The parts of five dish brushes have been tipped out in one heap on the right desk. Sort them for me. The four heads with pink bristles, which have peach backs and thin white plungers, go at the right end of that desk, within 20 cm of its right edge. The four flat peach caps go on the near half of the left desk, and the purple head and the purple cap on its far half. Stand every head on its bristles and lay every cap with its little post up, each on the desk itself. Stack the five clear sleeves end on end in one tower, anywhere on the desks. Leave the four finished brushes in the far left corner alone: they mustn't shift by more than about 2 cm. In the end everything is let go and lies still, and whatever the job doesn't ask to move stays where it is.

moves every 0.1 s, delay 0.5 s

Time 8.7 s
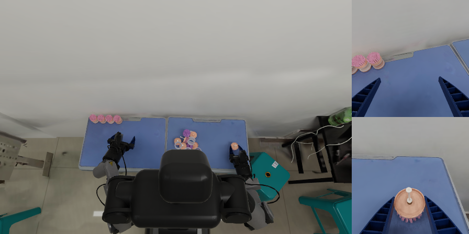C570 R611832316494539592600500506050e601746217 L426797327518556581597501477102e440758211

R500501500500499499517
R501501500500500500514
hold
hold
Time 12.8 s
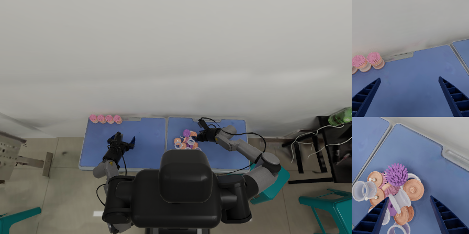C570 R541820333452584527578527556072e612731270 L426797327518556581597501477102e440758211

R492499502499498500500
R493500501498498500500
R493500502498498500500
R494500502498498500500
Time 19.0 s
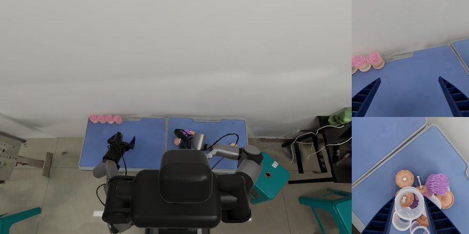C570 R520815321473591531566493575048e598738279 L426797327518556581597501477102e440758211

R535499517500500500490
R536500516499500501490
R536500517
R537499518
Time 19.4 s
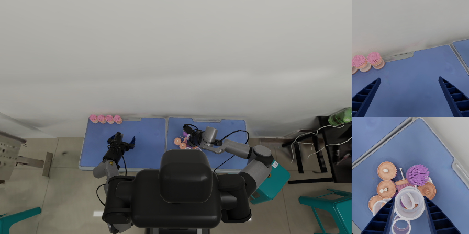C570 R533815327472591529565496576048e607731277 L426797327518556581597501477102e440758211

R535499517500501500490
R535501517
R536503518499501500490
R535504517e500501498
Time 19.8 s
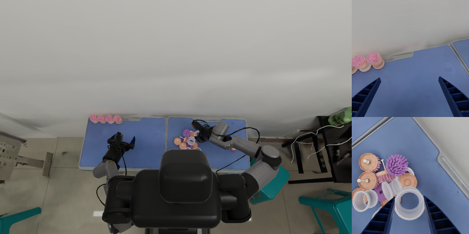C570 R546815333471592528565498576048e613724276 L426797327518556581597501477102e440758211

R528515515e495511499
R517526508
R510527504
R507517503
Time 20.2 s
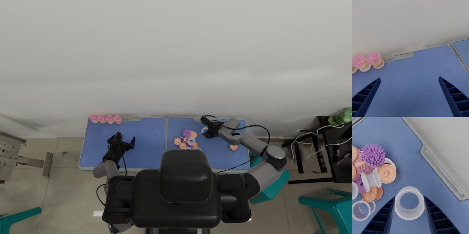C570 R560815340470592526565499576048e616720275 L426797327518556581597501477102e440758211

R502515501
R500515500
R499515499
R500511500
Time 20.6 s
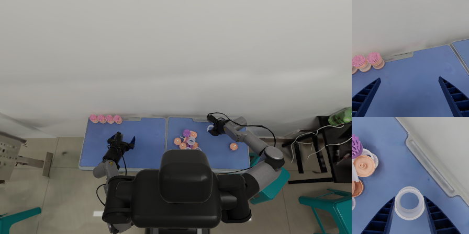C570 R570822345470592527565499576048e614723275 L426797327518556581597501477102e440758211

R499509500
R499508500
R499505500
R499505500
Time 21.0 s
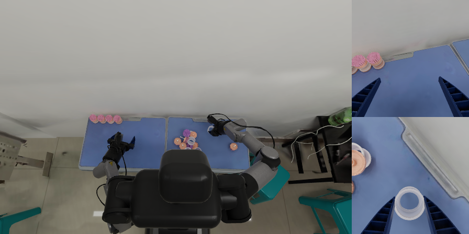C570 R571828346471592527566499576048e612727276 L426797327518556581597501477102e440758211

R500506500
R499507499
R499505500
R499502500500500501519
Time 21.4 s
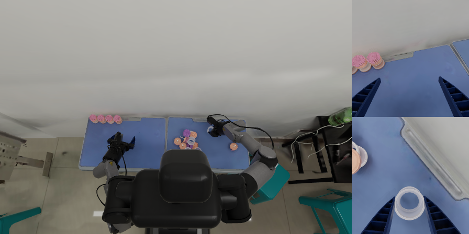C570 R571832346471592527566499575048e610729276 L426797327518556581597501477102e440758211

R500501500500500501519
R500500501500500500516
hold
hold
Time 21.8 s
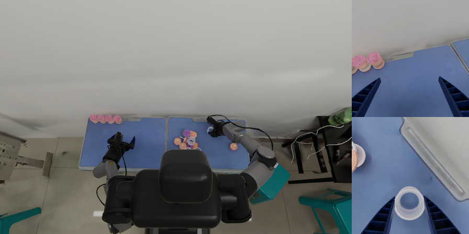C570 R571834346471592527566499575048e609730276 L426797327518556581597501477102e440758211

hold
hold
hold
hold
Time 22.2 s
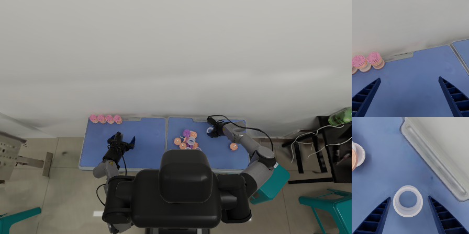C570 R571834346470592526566500575065e609730276 L426797327518556581597501477102e440758211

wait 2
R499486499500500500464
R498472497500500500464
R491459497501500500477
R484454496501499500495
R474466494500498499500
R470481492499499498500
R467488490499499498500
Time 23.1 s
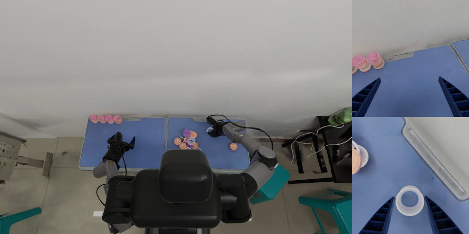C570 R570831345470592526566500575043e610729276 L426797327518556581597501477102e440758211

R466493490498499498500
R463496489498499498500
R464498490498499498500e484515509
R464498489498498498500e482516509
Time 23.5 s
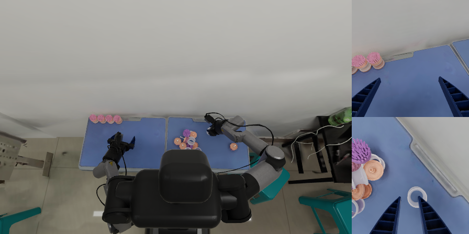C570 R563817343472592526567499575030e615722276 L426797327518556581597501477102e440758211

R463499490498499499500
R464499490498499499500
R465499489498499498500
R464499489498499497500
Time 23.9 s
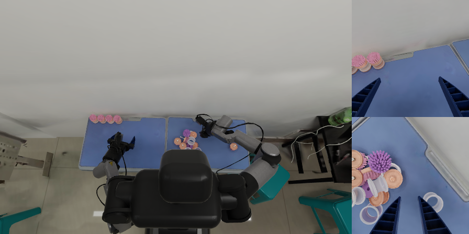C570 R550814338476594523567499575030e610724280 L426797327518556581597501477102e440758211

R465499489
R465501490498499498500
R467504490497500496500
R469504492497500497500
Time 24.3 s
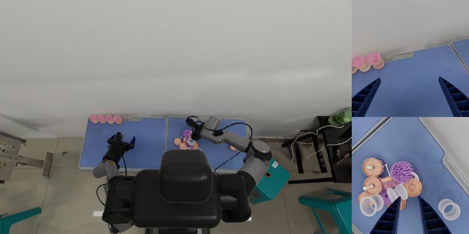C570 R537814333479596520566499575030e602729284 L426797327518556581597501477102e440758211

R480502494e482493515
R488507496e490491512
R494511500
R494513498
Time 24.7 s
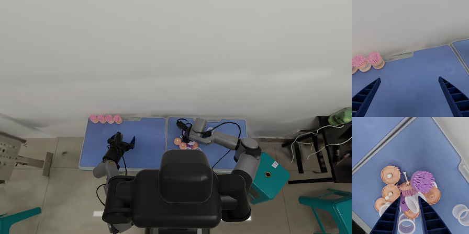C570 R523815328483597517566498575030e592733289 L426797327518556581597501477102e440758211

R493510498
R495509497
R496507498e495496505
R496507498e495495506
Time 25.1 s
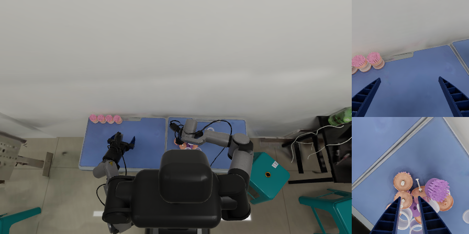C570 R515817326485598515566499575030e584732293 L426797327518556581597501477102e440758211

R498505500
R497506499
R497505499
R498503499
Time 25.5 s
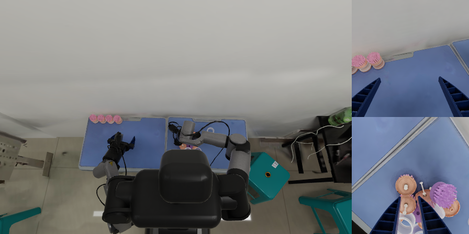C570 R513821325485598515566499575030e581734293 L426797327518556581597501477102e440758211

hold
hold
hold
hold
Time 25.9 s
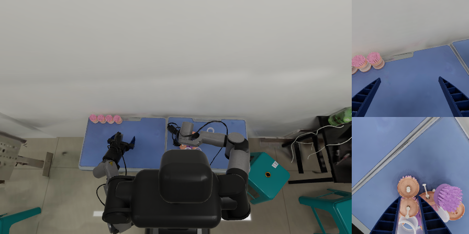C570 R512823325485598515566498575030e580733294 L426797327518556581597501477102e440758211

R498511502
R496522504499500501500
R498523502
R499518501
R499513501
R499510501
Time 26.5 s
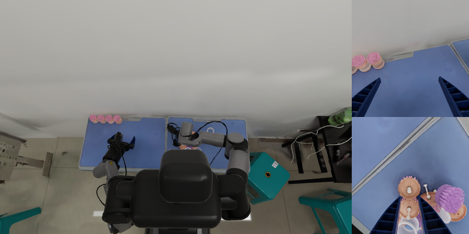C570 R511824325485598515566498575030e579734294 L426797327518556581597501477102e440758211

R500505501499499500471
R500501500499499500471
R500500501500500500485
R499499501501500500495
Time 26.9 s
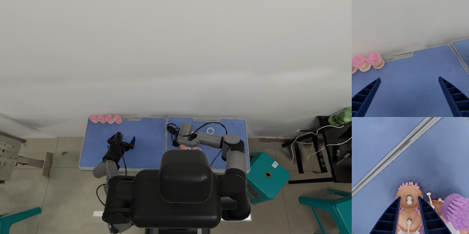C570 R510832326484598514566500575030e576736293 L426797327518556581597501477102e440758211

R499499501501500500495
R499499499500500500495
R500494499
R500488500
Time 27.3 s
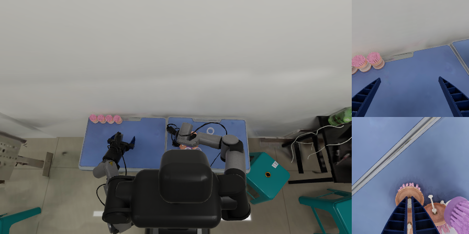C570 R510834326484598513566500575006e574737292 L426797327518556581597501477102e440758211

R500477502
R500470502
R499458502
R499450502
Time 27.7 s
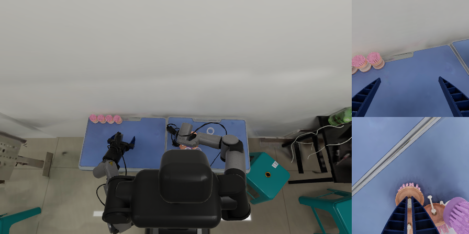C570 R510833326484598514566500575006e575737293 L426797327518556581597501477102e440758211

R499467504
R499488503
hold
hold
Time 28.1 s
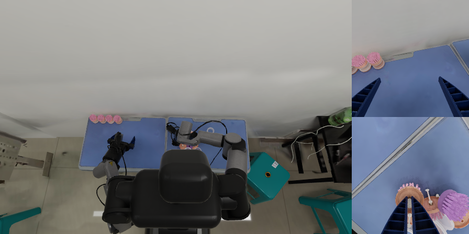C570 R510824325485598513566500575006e577734294 L426797327518556581597501477102e440758211

hold
hold
R516498501
R530497502
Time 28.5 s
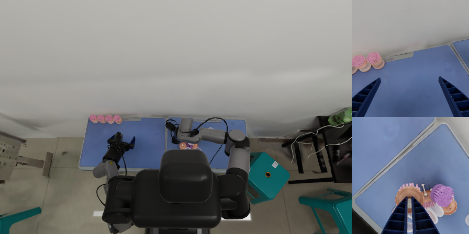C570 R509814326484598514566500575006e580729297 L426797327518556581597501477102e440758211

R537498502
R536499501
R536500501e528486492
R536500501e527485491
R537500502
R537500501
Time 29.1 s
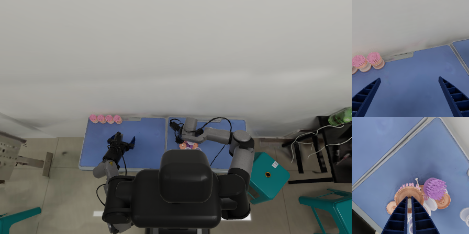C570 R517813327485598514566500575006e586727296 L426797327518556581597501477102e440758211

R537500501
R536500502
R536500502
R537500502
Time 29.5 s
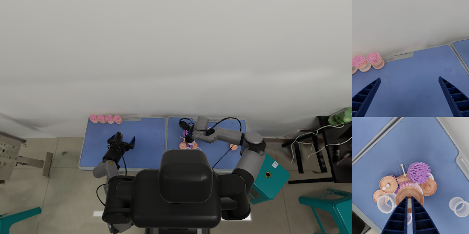C570 R532813327484598514566500575006e598722292 L426797327518556581597501477102e440758211

R537500501
R537500502
R538500502
R539501502e513495484
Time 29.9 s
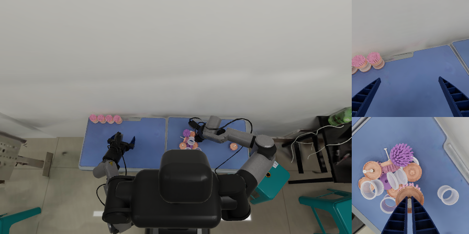C570 R547813328484598514566500576006e607718287 L426797327518556581597501477102e440758211

R538501502e512496484
R537501502
R538500502
R539500502
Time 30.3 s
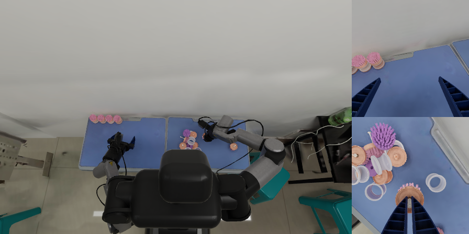C570 R561812329484598514565500576006e615713281 L426797327518556581597501477102e440758211

R539500502
R539500503
R538500502
R538502502
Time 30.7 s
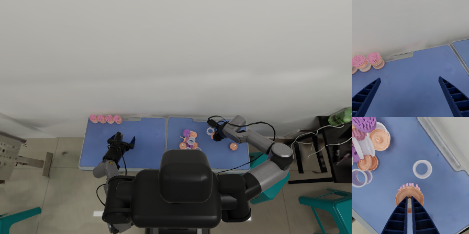C570 R576812330484598514565500576006e620710275 L426797327518556581597501477102e440758211

R539504502
R538505502
R531515502
R524524502
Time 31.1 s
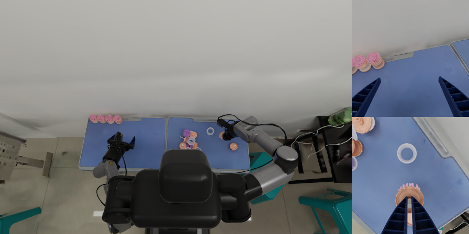C570 R591812331484598514565500576006e623707272 L426797327518556581597501477102e440758211

R516526500
R510516500
R503514501e494515501
R500515502
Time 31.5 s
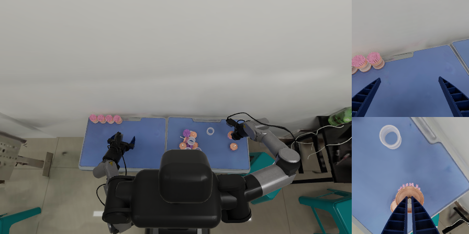C570 R605814332484598514565500576006e624707270 L426797327518556581597501477102e440758211

R499516499
R500513500
R500511500
R500509500
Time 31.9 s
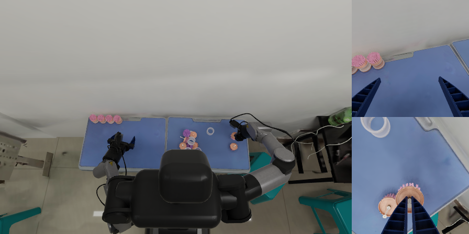C570 R611822333485598514566500575006e621713271 L426797327518556581597501477102e440758211

R500508499
R500508500
R500508500
R500507500
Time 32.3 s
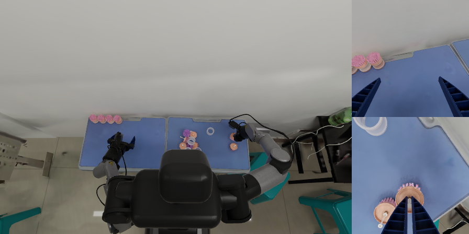C570 R611828333484598514566500575006e619718271 L426797327518556581597501477102e440758211

R500505500500500499518
R500502500500500499518
R499501500500500500514
hold
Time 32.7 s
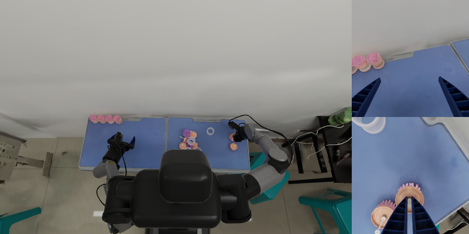C570 R611831333484598514566500575006e618720272 L426797327518556581597501477102e440758211

hold
hold
hold
hold
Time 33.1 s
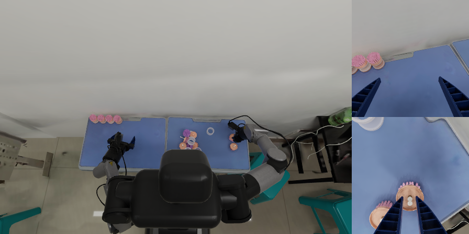C570 R611832332485598514566499575022e617721272 L426797327518556581597501477102e440758211

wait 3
R499483500500500500506
R497467499500500500506
R485472497
R471486495
R463492493
R478494496
R478497496500498499500
